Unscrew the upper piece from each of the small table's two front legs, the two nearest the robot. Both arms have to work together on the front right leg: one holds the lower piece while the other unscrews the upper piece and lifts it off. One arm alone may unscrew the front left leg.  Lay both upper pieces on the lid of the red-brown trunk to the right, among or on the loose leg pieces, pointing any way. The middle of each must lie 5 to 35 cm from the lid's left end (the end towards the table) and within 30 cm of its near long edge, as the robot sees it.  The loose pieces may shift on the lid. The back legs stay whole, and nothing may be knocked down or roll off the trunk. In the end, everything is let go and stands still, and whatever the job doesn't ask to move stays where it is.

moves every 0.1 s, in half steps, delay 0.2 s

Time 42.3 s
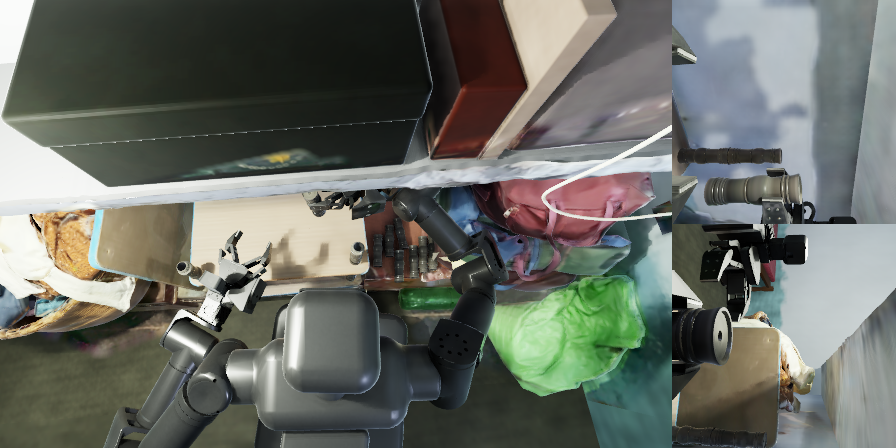C571 R483705338404508475475500597036e591718289 L443715320539500592592500461083e387714189

R634524472505504481490
R634526470505502481490e576468423
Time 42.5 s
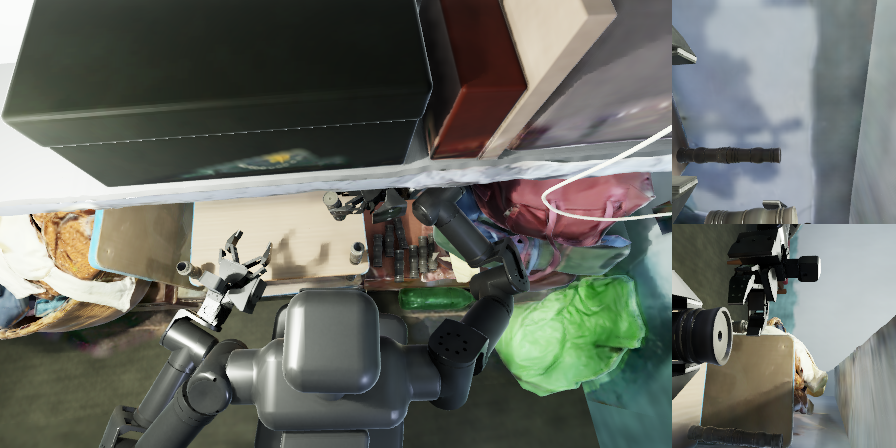C571 R497707335404515476476500597036e601714282 L443716320539500592592500461083e386713189

R634530472503504480490e568464422
R629544475504506476490 Le484484508
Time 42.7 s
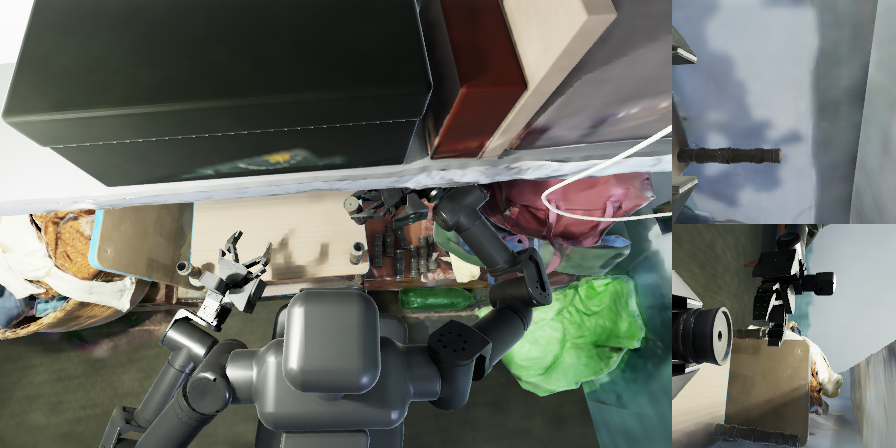C571 R511709332405522476476500597036e609710275 L443716320539500592592500461083e387713189

R627558477505508470490 Le482482508
R616580478506510465490
